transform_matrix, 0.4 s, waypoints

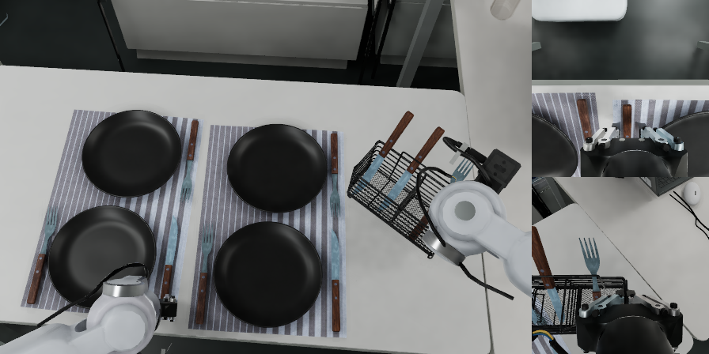R 550 -276 174, 35 -26 -90, -59 -81 0, 3. L 395 253 18, 40 1 -92, -3 100 0, 25. Camera 147 31 1102, 43 4 -90, 9 -100 0
right matrix: 0.731 -0.587 0.349 0.550 -0.528 -0.810 -0.257 -0.276 0.433 0.003 -0.901 0.174; gripper: 0.003
left matrix: -0.917 -0.030 0.398 0.395 -0.029 1.000 0.010 0.253 -0.398 -0.002 -0.917 0.018; gripper: 0.025

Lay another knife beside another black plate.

right matrix: 0.731 -0.586 0.349 0.550 -0.527 -0.810 -0.256 -0.276 0.433 0.003 -0.901 0.174; gripper: 0.000
left matrix: -0.882 0.034 0.471 0.410 0.013 0.999 -0.048 0.223 -0.472 -0.036 -0.881 0.080
